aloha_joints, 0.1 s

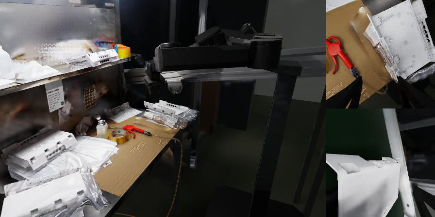R joints -93 29 125 -65 -50 -42 83, 627 -393 319, 33 -84 -44, -5 -48 88, 99. L joints 87 -26 -102 79 100 15 -58, 545 84 233, 16 -25 -96, -59 -80 11, 51. Camera -25 1170 626, 40 -84 -38, -90 -43 0
[1.510, -0.455, -1.782, 1.378, 1.748, 0.253, -1.011, 0.51, -1.625, 0.507, 2.179, -1.129, -0.864, -0.731, 1.455, 0.99]

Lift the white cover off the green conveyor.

[1.510, -0.455, -1.782, 1.378, 1.748, 0.253, -1.011, 0.52, -1.618, 0.511, 2.172, -1.127, -0.843, -0.723, 1.463, 0.99]
